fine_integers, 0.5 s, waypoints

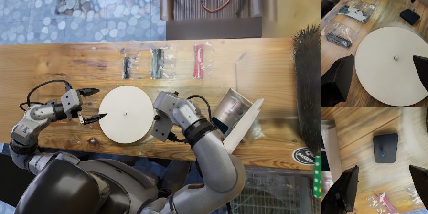R 252 -59 78, 0 -2 -100, 10 99 -2, 69. L 189 176 116, 56 -57 -60, -70 -72 3, 79. Camera 221 -146 708, 5 22 -97, 39 -90 -19
25216,-5944,7753,-1571,-31352,247,6933,18886,17646,11626,23441,-9326,11597,7868

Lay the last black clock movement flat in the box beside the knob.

24974,-5131,6932,-1385,-31252,50,7022,19154,17993,12419,23302,-9349,11942,7980
